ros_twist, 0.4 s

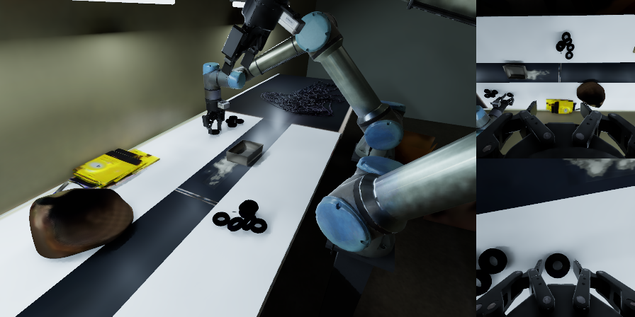R 731 -131 17, 0 0 -100, 18 98 0, 64. L 367 313 420, 47 -2 -88, 1 100 -2, 87. Camera 67 858 536, 41 -76 -50, -88 -47 0

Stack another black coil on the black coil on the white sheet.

right_twist: {linear: {x: -0.005, y: -0.019, z: 0.100}, angular: {x: -0.01, y: -0.01, z: 0.00}}
right_gripper: {position: 0.064}
left_twist: {linear: {x: 0.000, y: 0.000, z: 0.000}, angular: {x: 0.00, y: 0.00, z: 0.00}}
left_gripper: {position: 0.087}
